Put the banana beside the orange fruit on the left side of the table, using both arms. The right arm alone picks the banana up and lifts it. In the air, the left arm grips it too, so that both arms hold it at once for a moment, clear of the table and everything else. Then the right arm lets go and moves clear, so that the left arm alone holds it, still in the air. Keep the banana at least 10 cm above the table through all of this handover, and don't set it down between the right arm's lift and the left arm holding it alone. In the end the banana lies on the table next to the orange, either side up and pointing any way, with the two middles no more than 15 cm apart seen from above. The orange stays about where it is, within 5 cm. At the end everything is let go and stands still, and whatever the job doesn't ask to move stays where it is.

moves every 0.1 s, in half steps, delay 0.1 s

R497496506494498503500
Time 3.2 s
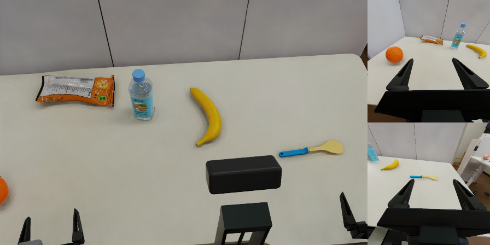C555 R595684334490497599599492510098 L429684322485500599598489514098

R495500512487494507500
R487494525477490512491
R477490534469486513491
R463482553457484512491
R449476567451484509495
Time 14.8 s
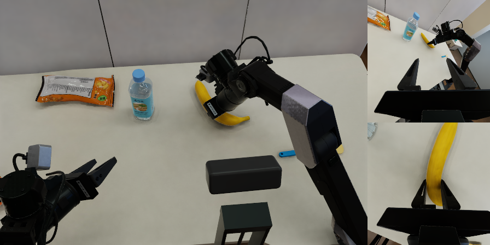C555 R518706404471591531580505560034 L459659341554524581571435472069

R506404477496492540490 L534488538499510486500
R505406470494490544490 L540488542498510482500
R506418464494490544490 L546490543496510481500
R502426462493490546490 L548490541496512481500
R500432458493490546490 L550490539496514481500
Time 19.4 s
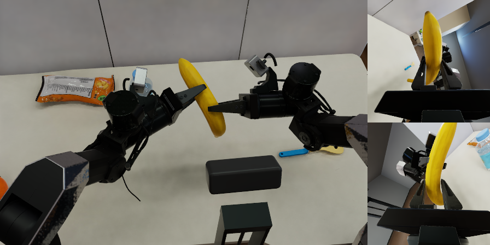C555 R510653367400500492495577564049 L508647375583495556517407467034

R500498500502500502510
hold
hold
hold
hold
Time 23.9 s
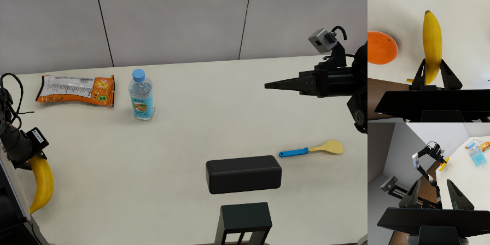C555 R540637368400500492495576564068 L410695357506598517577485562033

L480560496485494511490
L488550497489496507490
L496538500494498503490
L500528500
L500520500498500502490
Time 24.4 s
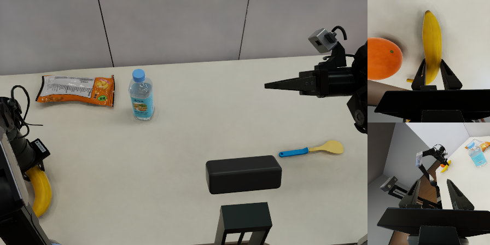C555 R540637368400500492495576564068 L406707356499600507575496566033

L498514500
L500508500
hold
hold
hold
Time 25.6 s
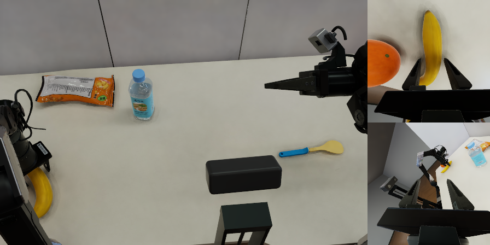C555 R540637368400500492495576564068 L406710356498600506575498567057

hold
L500476502
L500452502
L500414504
L500388498
L500400498
L502424496
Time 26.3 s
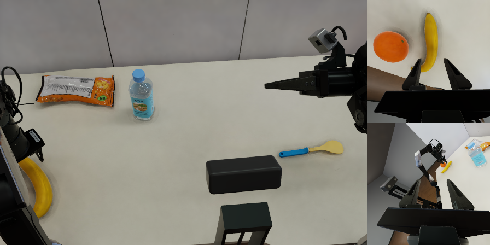C555 R540637368400500492495576564068 L406693356498600505575498567057

L502462496
L500488500
hold
hold
hold
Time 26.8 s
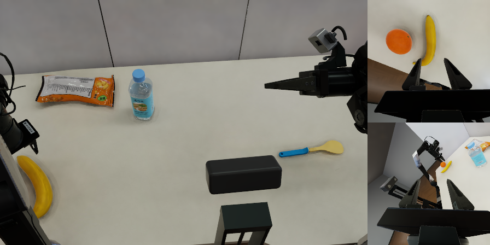C555 R540637368400500492495576564068 L406686355498600507575497567057

hold
hold
hold
hold
hold
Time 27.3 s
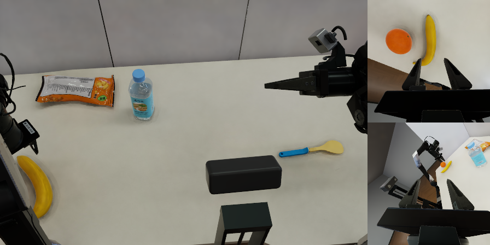C555 R540637368400500492495576564068 L406686355498600506575497567057

hold
hold
hold
hold
hold
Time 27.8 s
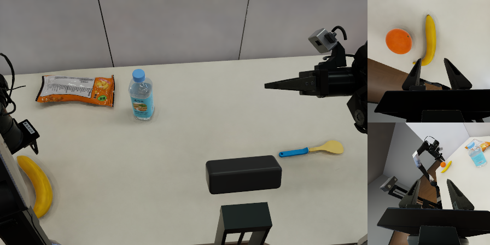C555 R540637368400500492495576564068 L406686355498600506575497567057

done
